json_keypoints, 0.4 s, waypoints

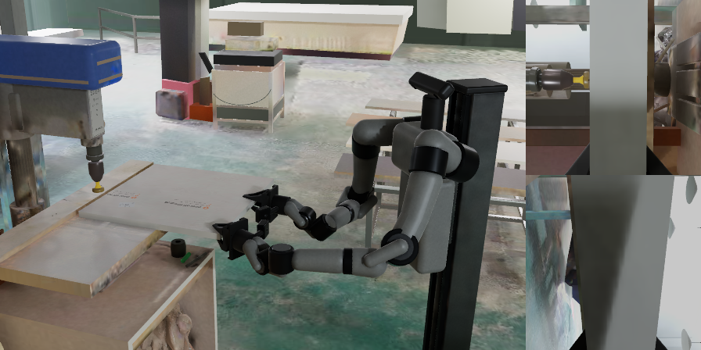R 501 -224 9, 80 -61 0, 0 0 100, 18. L 628 -36 9, 51 -86 -1, -1 1 -100, 18. Base. Camera 889 1459 718, -24 -91 -34, -97 25 0
{"right": {"points": [405.5, -151.7, 8.4, 501.1, -224.4, -10.2, 500.9, -224.4, 27.9]}, "left": {"points": [567.6, 67.3, 10.0, 628.4, -36.0, -10.2, 628.6, -36.3, 27.9]}, "base": [0.0, 0.0, 0.000]}

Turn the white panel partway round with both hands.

{"right": {"points": [397.6, -148.1, 9.1, 496.4, -216.2, -0.6, 496.3, -216.2, 19.4]}, "left": {"points": [550.0, 76.2, 10.4, 615.7, -24.1, -0.4, 615.8, -24.2, 19.6]}, "base": [0.0, 0.0, -0.003]}
